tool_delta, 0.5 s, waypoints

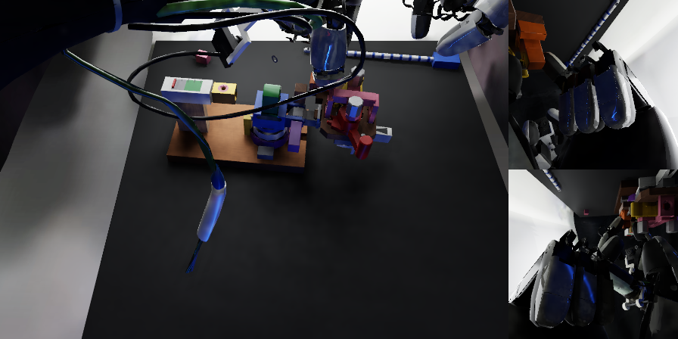R 196 320 398, -78 39 -48, 47 -13 -87, 22, tips 40 96 67, 43 48 72, 23 74 4, 38 72 -10, 49 71 -26. L 87 367 394, 54 78 -32, 30 18 94, 18, tips 34 -95 73, 34 -49 74, 17 -76 7, 31 -76 -4, 42 -80 -24. Camera 463, -2 83 56, 100 3 0

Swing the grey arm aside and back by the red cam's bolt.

R502502499500500500504t500500500i500501500m500500500 L498502461499500501507t500501500i500499500
